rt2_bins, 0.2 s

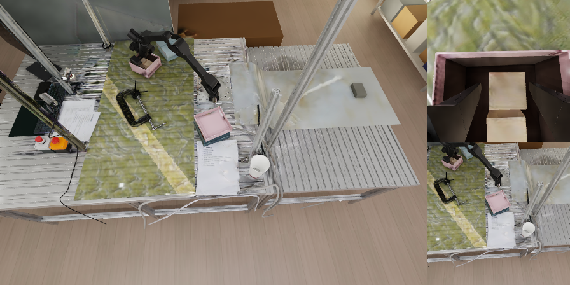R 491 -295 52, 39 -23 -89, -51 -86 0, 69. Camera 2 865 1084, 0 -45 -89, -100 0 0

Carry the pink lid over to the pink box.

0 128 128 164 128 128 128 52
